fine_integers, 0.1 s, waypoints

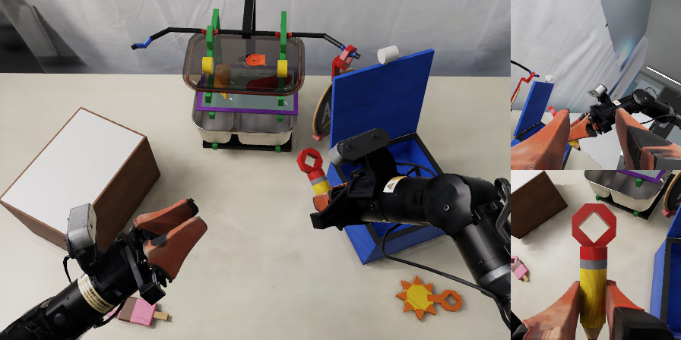R 279 -130 253, 40 50 -77, 52 -82 -26, 24. L 203 59 350, 54 -78 32, -76 -29 57, 44. Camera -20 -20 849, 50 0 -86, 1 -100 0
27915,-13003,25268,-25473,-6177,-7479,2354,20250,5887,34973,13436,-2149,13060,4373

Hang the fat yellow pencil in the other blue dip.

26109,-9416,28421,-23602,-7850,-8582,1074,20011,5682,35154,13168,-2253,13004,4352
